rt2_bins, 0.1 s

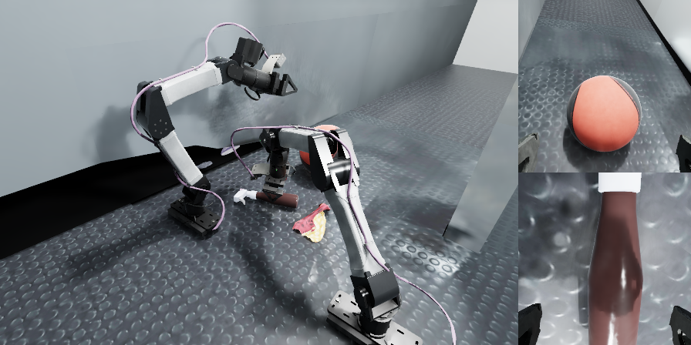R 232 144 77, 14 16 -98, 89 40 20, 84. L 362 216 396, 87 -29 -39, -24 -95 18, 90. Camera -457 -352 691, 65 54 -54, 64 -77 0

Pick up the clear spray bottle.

0 128 129 122 127 128 128 20 128 128 128 128 128 128 0
